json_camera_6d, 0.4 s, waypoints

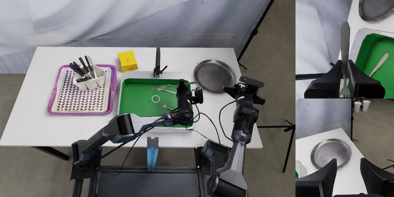R 418 -48 802, 37 -46 81, 91 37 -21, 39. L 180 -66 934, 10 -64 76, 22 76 61, 10. Camera 974, 0 -47 -88
{"right": {"position": [0.418, -0.048, 0.802], "rotation": [0.203, -0.810, -0.551, 0.905, 0.369, -0.210], "gripper": 0.039}, "left": {"position": [0.180, -0.066, 0.934], "rotation": [0.969, -0.107, -0.222, 0.224, 0.760, 0.610], "gripper": 0.010}}

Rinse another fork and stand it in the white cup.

{"right": {"position": [0.418, -0.048, 0.802], "rotation": [0.204, -0.809, -0.551, 0.905, 0.370, -0.209], "gripper": 0.040}, "left": {"position": [0.170, -0.066, 0.935], "rotation": [0.969, -0.110, -0.223, 0.227, 0.759, 0.611], "gripper": 0.000}}
